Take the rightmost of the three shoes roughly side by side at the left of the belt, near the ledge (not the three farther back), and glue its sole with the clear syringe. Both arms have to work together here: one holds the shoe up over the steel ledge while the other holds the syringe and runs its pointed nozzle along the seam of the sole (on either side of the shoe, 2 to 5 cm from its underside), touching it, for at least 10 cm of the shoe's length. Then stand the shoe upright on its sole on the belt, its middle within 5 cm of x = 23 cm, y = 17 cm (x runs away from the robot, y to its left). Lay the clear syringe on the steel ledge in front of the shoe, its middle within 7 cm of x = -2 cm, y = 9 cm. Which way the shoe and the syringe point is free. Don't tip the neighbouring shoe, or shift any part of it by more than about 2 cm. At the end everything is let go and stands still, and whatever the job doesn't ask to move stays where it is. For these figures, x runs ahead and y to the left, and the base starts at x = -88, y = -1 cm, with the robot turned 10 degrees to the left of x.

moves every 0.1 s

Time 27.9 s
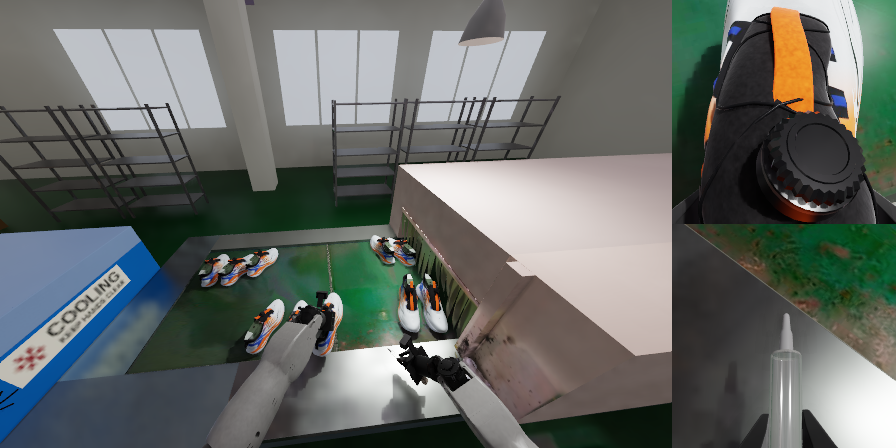C533 R560712340450571550570500571014e614651209 L489697365518585549598490482066e439650239 E500533

R492475499500502501490 L521488472501499494490e491501481
R491475499500503500490 L521486473501499494490e488499483
R491474500501503500490 L518483477502500494490
R488475499500502501490 L512483479502498495490
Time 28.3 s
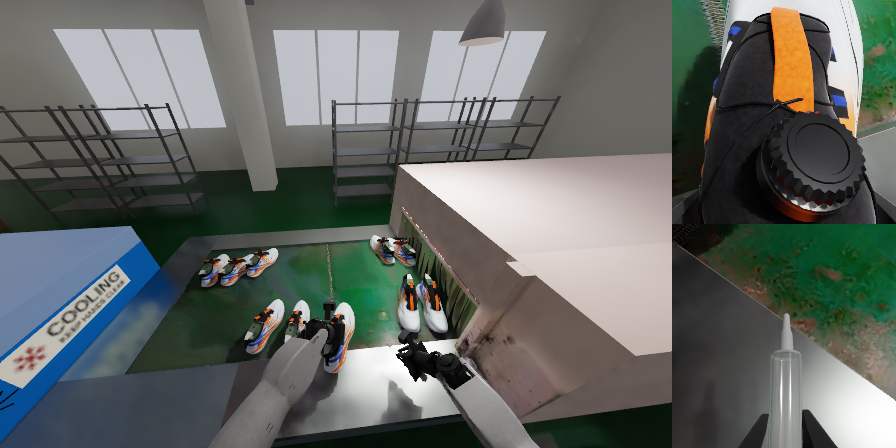C533 R557703340452571552573500568014e613651208 L499696353526585547596481482066e437652230 E500533

R488477498500502501490 L514485477502497495490
R490477500501503501490 L518486475501498494490e485496487
R487481500500503501490 L525486474501500492490e480493492
R485486500 L519484479501501494490
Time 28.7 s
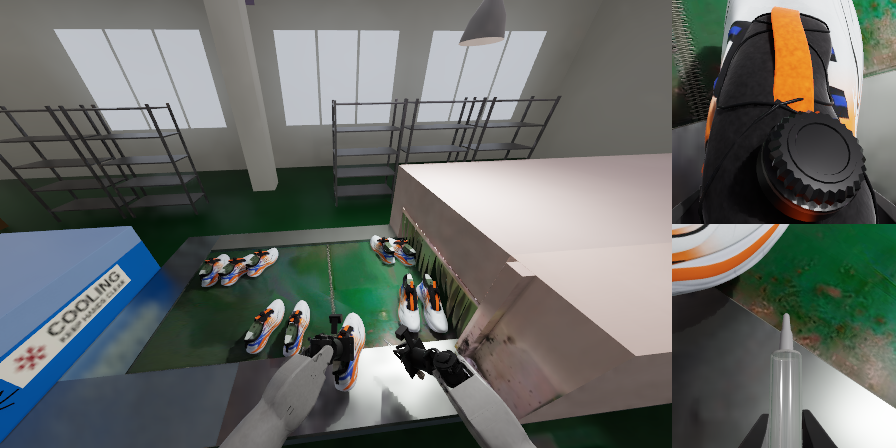C533 R554697339454571553576500565014e611652207 L508695340533583544594472483066e433652224 E500533

R486488501500501501490 L503483491503498498490
R489490501 L503485494503497498490e484493500
R491494502501501501490 L511486492502499496490e480491505
R491496503 L509485494502501497490
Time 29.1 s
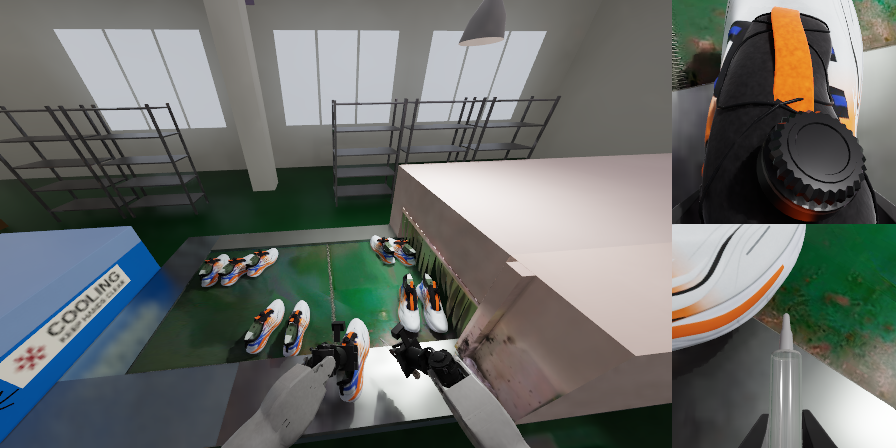C533 R550695339455571554577500564014e608652206 L511695333535583543594469484066e429650222 E500533

R491497502 L499484503504499499490
R492497501 L500483505504498498490e488493506
R494497502501501500490 L504486500502499497490e487492507
R495497502 L505487499
